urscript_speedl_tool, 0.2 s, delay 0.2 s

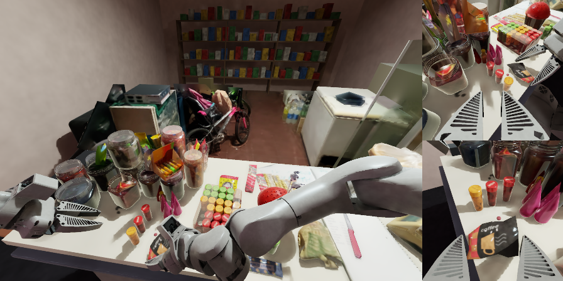R -158 605 283, -53 75 39, 58 0 81, 117. L -357 488 309, 52 77 38, 59 0 -81, 39. Base. Camera 627, 0 54 84, 100 0 0

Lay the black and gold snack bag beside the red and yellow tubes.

speedl(in_tool([0.056, -0.003, -0.180, 0.06, -0.18, 0.02]), a=5) # right
rq_move(2) # right
speedl(in_tool([0.000, 0.000, 0.000, 0.00, 0.00, 0.00]), a=5) # left
rq_move(169) # left
set_base([0.000, 0.000, 0.00])
